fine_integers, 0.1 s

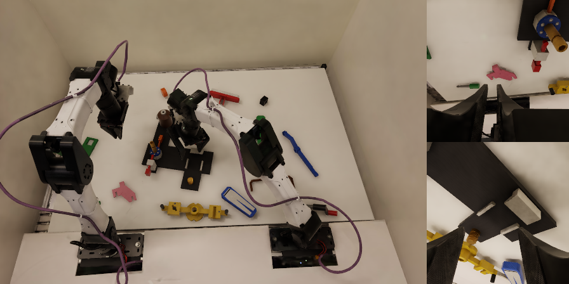R 309 52 65, -3 26 -97, 51 -83 -24, 67. L 332 284 166, 6 -2 -100, -18 -98 1, 12. Camera -169 -24 945, 51 -1 -86, -4 -100 -1
30920,5236,6502,-27760,-7672,-519,6749,33193,28430,16626,31089,-2765,1028,1213

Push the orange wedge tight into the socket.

32046,3950,6980,-30284,-2754,-2307,6784,33177,28434,16626,31091,-2763,1000,1203
